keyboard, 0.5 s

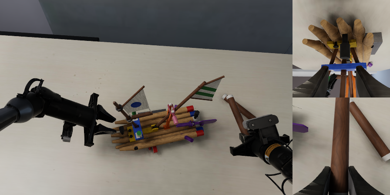R 310 653 290, -8 70 71, 98 -7 19, 21. L -110 631 315, 76 65 2, -3 1 100, 33. Camera 734, 0 83 55, 100 0 0

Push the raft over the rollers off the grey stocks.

R> a33 f44 w13 k4 q2 j2 x21 L> w1
